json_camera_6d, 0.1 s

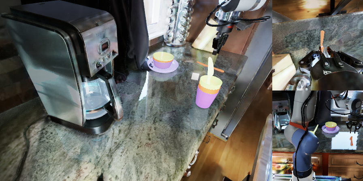R 454 -218 845, -1 80 59, -74 39 -54, 33. Camera 422, 1 -80 -60
{"arm": {"position": [0.454, -0.218, 0.845], "rotation": [0.669, 0.448, -0.593, -0.743, 0.390, -0.544], "gripper": 0.033}}

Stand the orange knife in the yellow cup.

{"arm": {"position": [0.452, -0.188, 0.881], "rotation": [0.669, 0.450, -0.592, -0.743, 0.391, -0.543], "gripper": 0.032}}
